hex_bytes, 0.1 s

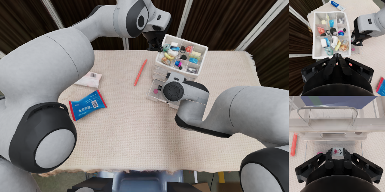R 158 792 326, 14 92 37, 93 0 -36, 37. L 85 597 465, 39 92 -4, -41 14 -90, 1. Camera 842, 2 93 36, 100 -2 0

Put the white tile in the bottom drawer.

7F27FF830800800800FEC800800800800800800FFF
